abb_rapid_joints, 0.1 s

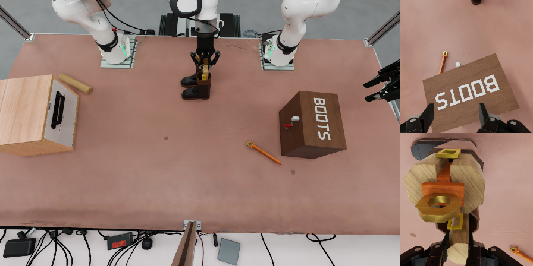R joints 31 19 44 -113 -46 125 -85, 272 49 227, 41 2 -91, -8 100 -1, 28. L joints 9 -7 11 -110 -22 97 138, 501 601 414, 4 -40 -92, -90 38 -20, 65. Camera 836 32 936, -32 -1 -95, -2 100 0
T_ROB_R: MoveAbsJ [31.2,18.6,44.1,-112.7,-46.0,125.3,-84.7], vmax, fine, tool0;
T_ROB_R: g_MoveTo 28.5;
T_ROB_L: MoveAbsJ [9.1,-7.4,10.6,-110.3,-21.6,97.0,137.5], vmax, fine, tool0;
T_ROB_L: g_MoveTo 65.5;

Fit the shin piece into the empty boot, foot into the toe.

T_ROB_R: MoveAbsJ [30.9,17.7,44.2,-113.2,-45.7,125.2,-84.8], vmax, fine, tool0;
T_ROB_R: g_MoveTo 0.0;
T_ROB_L: g_MoveTo 65.0;
